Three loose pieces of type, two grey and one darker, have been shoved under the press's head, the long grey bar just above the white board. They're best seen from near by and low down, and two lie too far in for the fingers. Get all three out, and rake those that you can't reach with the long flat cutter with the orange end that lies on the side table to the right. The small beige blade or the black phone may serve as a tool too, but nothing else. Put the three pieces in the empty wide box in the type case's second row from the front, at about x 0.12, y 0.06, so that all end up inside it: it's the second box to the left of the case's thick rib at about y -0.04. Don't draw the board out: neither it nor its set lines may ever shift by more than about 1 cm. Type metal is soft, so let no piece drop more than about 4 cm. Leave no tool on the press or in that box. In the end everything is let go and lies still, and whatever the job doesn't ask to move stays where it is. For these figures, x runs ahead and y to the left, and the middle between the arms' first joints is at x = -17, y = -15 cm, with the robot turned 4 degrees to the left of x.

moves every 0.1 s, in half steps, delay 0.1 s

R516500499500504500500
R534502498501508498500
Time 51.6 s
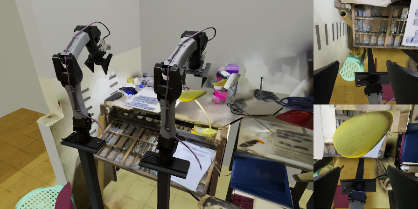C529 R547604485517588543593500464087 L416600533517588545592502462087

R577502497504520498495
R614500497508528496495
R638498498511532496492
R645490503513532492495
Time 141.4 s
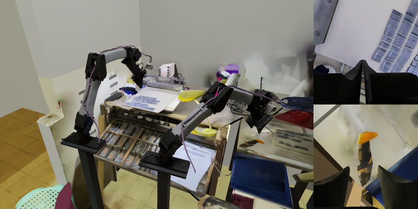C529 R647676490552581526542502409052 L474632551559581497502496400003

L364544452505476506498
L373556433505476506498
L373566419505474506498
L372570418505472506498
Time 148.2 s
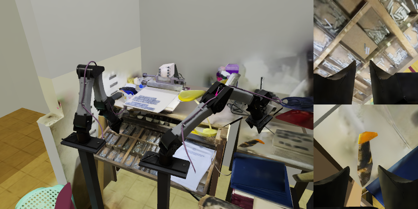C529 R647676490552581526542502409052 L435705530553583519534499406024

hold
hold
hold
hold
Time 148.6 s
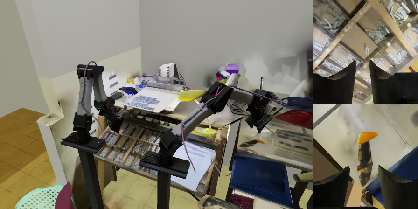C529 R647676490552581526542502409052 L435705530553583519534499406024

hold
hold
hold
hold
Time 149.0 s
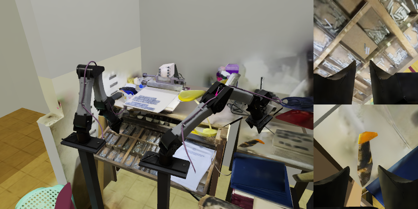C529 R647676490552581526542502409052 L435705530553583519534499406024

done
